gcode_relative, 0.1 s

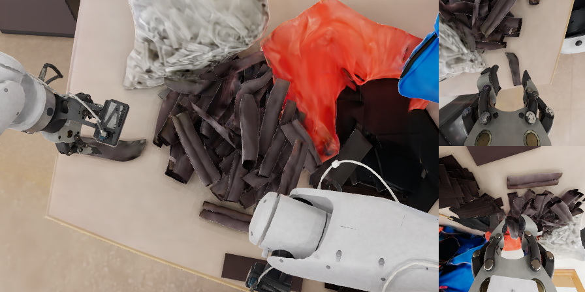R 366 -83 141, 21 -2 -98, 28 96 4, 24. L 475 242 154, 2 -46 -89, -97 20 -13, 47. Camera 233 10 1123, 24 2 -97, 9 -100 0

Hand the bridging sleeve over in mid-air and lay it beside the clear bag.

T1 G91 G1 X2.2 Y3.5 Z4.6 A-3.3 B-0.5 C7.1 S0.0
T2 G91 G1 X-3.0 Y-16.9 Z15.0 A0.1 B-0.4 C-2.3 S46.7
